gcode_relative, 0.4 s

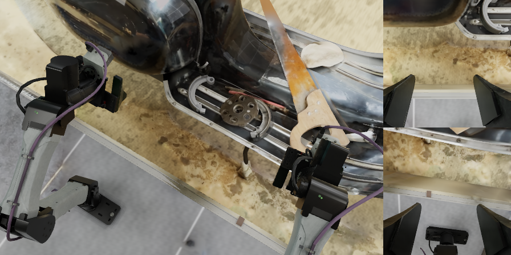R 305 -242 501, 48 7 -88, 14 -99 0, 81. L 278 322 528, 83 0 -55, 0 -100 1, 87. Camera -4 -111 1336, 34 20 -92, 51 -86 0

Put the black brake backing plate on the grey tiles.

T1 G91 G1 X23.5 Y48.9 Z-16.1 A-1.0 B-2.1 C2.7 S73.9
